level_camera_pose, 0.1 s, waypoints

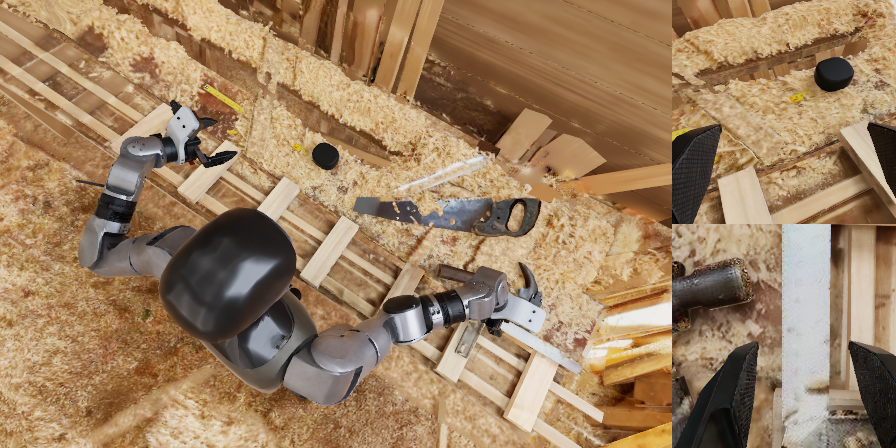R 352 913 51, 42 84 -35, -52 -9 -85, 49. L -236 770 416, 72 50 48, 56 0 -83, 81. Camera 952, 0 96 28, 100 0 0
R588728263542584465448491415049 L441692354572550548556500417081

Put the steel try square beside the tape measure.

R588728262542584465448491415050 L441692354572551547555500416082
